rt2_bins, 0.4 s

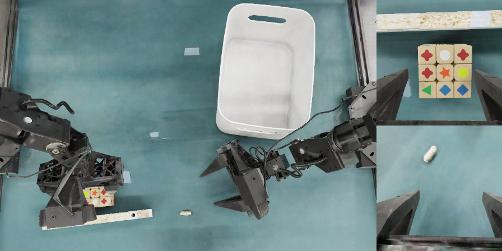R -135 -49 44, -30 82 -49, 88 43 19, 61. L -137 192 81, -39 -3 -92, -7 100 0, 61. Camera -169 -9 810, 22 1 -97, -2 -100 -1

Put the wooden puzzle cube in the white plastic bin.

0 128 128 128 128 128 128 0 128 128 123 128 128 128 3
